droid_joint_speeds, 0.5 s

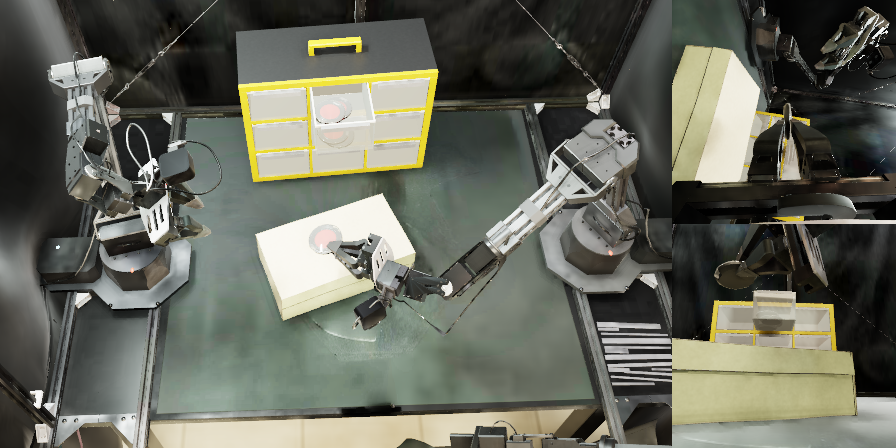R joints 29 21 13 -100 59 28, -87 75 205, 49 85 -17, -1 20 98, 11. L joints -77 -51 42 47 97 -83, -58 303 268, 15 -69 -71, 97 23 -1, 61. Camera -747 101 1264, 56 -3 -83, -4 -100 0

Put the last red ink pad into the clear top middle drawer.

[-0.59, -0.59, -0.13, 1.44, -0.82, -2.01, 1.00, 0.00, 0.00, 0.00, 0.00, 0.00, 0.00, 0.00]
